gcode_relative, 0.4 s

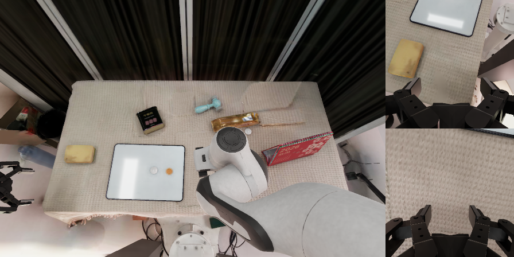R 438 -41 67, 0 -3 -100, 96 29 -1, 54. L 261 539 169, 20 -43 -88, -91 -42 0, 85. Camera 260 36 843, 39 5 -92, 17 -99 2

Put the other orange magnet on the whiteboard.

T1 G91 G1 X12.6 Y-107.5 Z-1.3 A0.0 B0.0 C-1.3 S54.9
T2 G91 G1 X0.0 Y0.0 Z0.0 A0.0 B0.0 C0.0 S84.9
